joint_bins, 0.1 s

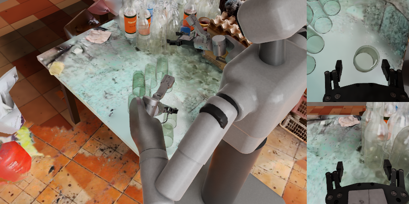R joints 1 8 -1 -100 8 27 7, 569 -222 195, 95 14 -28, 14 -99 -2, 70. L joints 4 51 22 -124 -15 40 -44, 308 91 145, 24 -66 -71, -94 -34 0, 69. Camera -251 725 1176, 46 -45 -76, -69 -72 2

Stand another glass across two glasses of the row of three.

128 128 128 128 128 128 128 255 129 128 128 127 128 128 129 254
